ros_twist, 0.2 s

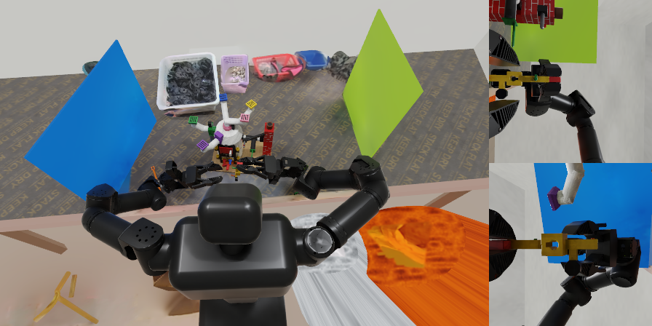R 357 -21 237, 1 98 21, -100 1 0, 10. L 351 63 181, 1 -97 25, -100 0 1, 40. Camera -167 -34 1178, 49 0 -87, -3 -100 -1

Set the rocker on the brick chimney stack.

right_twist: {linear: {x: -0.010, y: 0.020, z: 0.011}, angular: {x: 0.06, y: 0.03, z: 0.04}}
right_gripper: {position: 0.000}
left_twist: {linear: {x: 0.000, y: 0.000, z: 0.000}, angular: {x: 0.00, y: 0.00, z: 0.00}}
left_gripper: {position: 0.041}
